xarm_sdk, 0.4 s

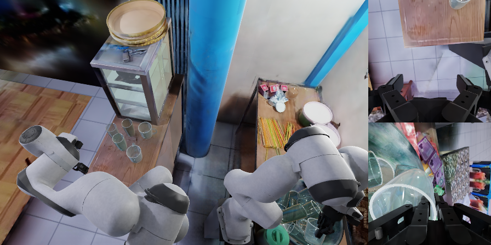R -94 -574 142, -63 28 -73, -66 30 69, 7. L 91 538 335, 2 2 -100, -26 -97 -2, 85. Camera -199 47 1207, 54 3 -84, 5 -100 0
right.set_servo_cartesian([-93.9, -573.7, 142.5, 136.7, -0.2, -114.5])
right.set_gripper_position(68)
left.set_servo_cartesian([90.7, 538.2, 335.3, -178.7, -0.9, -14.9])
left.set_gripper_position(849)

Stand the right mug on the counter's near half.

right.set_servo_cartesian([-94.7, -572.8, 155.9, 136.7, -0.1, -114.5])
right.set_gripper_position(0)
left.set_servo_cartesian([90.7, 538.3, 335.3, -178.8, -0.9, -14.9])
